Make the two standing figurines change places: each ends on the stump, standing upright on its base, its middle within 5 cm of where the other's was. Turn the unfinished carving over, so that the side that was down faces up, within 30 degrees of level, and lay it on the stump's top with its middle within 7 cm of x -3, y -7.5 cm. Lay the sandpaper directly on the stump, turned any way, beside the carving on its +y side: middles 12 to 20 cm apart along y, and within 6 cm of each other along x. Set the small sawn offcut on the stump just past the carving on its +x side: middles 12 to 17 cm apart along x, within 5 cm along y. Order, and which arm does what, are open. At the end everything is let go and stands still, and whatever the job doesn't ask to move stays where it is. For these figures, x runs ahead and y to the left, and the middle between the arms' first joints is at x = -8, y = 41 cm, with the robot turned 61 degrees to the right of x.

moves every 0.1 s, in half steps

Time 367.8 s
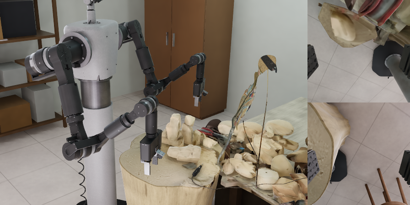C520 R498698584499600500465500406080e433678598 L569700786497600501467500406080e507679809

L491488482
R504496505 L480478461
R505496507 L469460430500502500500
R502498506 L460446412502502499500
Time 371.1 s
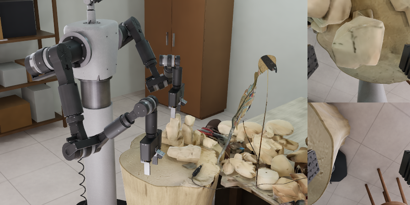C520 R498698584499600500465500406080e433678598 L529684701499600508464507407080e518655767

L500562513
L501544508
L500532506
L499518503500502500460
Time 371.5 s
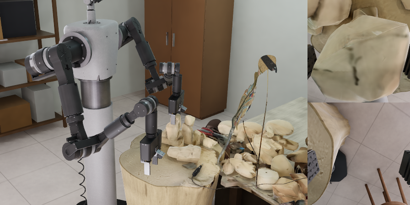C520 R498698584499600500465500406080e433678598 L529693702499600509464508407072e517659771

L499508503500502500460
L501502502500500500460
L500502500501500502460
L500502500501500502460
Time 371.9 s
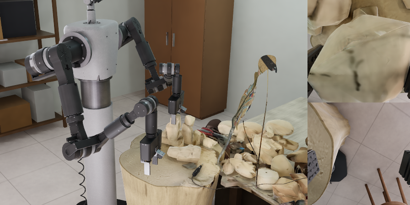C520 R498698584499600500465500406080e433678598 L529693702499600509464508407061e517659771

L502500499500500500460
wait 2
L493480505
L488458508
L482450532502518506490
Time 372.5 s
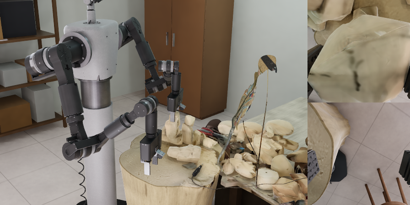C520 R498698584499600500465500406080e433678598 L527689705498599510461508408061e517659771

L477450555503534509490
L475456579507546513490
Re495496487 L474462592508554516490
Re494496483 L487468594508556516490
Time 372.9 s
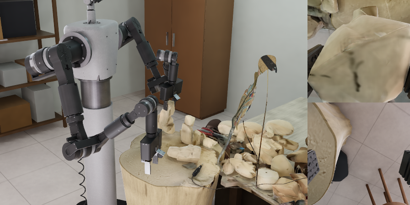C520 R498698586500600501466501406080e432678598 L521680721492598517430507429061e521659777

L500472594508556516490
L528478601506538511490e547490572
L551484607504520505490e552490592
R513500519499498492500 L576492606503512501490
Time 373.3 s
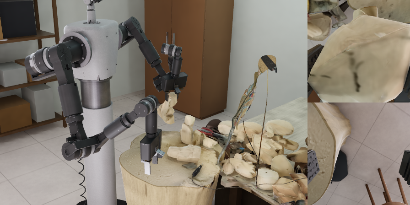C520 R499698586501600500466501406080e432678598 L527675742490597524413503450061e529658792

R524498538496494484500 L584498599501512502490
R537498568495490474500 L578500587503508501490
R548500591496488465500e468528541 L569498575503506501490
R554500610496484459500e434480394 L549498553503506501490
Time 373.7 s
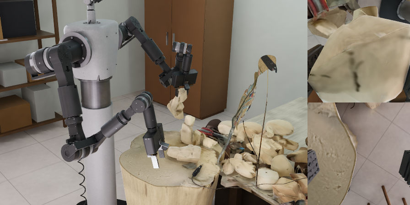C520 R509697602524597499472506404080e428678599 L542675758490596525410502457061e536654808

R558500613493482456500 L532500537
R537508593483480459500 L514500516e516482528
R530512595483480457500 L506500506e515482518
R517516607483480453500e570340405 L504498505
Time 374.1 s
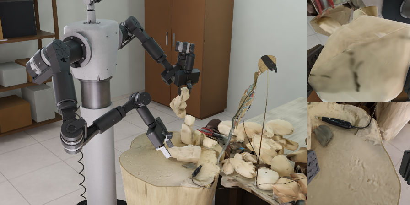C520 R520698625556583497484507401080e426655563 L545675761490596525410502457061e539652813

R504520618486478454500e584396474
R491524622486476456500
R474532630489478457500
R468536618494482464500e510572569
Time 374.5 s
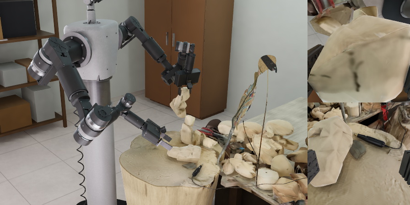C520 R520701650582557500500499400080e438648566 L545675762490596525410502457061e539651814

R468536605496486472500e486582567
R473532573500492481500
R477526553500492489500
R488516521 Le506492504
